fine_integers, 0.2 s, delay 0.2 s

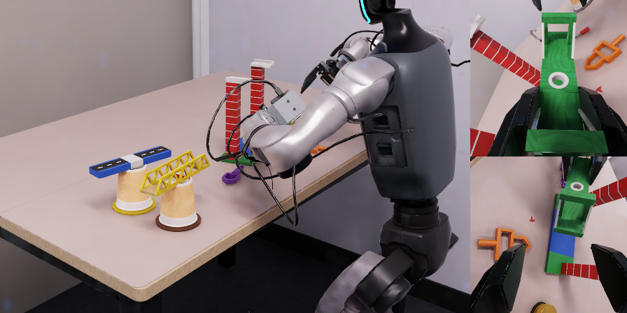R 244 -126 120, 19 79 -58, 67 33 67, 61. L 255 14 98, 35 -91 -23, -72 -10 -69, 36. Camera -489 1169 564, 55 -75 -37, -80 -60 1
24426,-12642,12045,-10839,-24152,-13488,6076,25497,1428,9802,12345,-19169,17666,3588

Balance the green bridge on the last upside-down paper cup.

24205,-9426,12910,-11909,-21661,-15749,6160,25184,1131,10381,12009,-19051,17756,2440
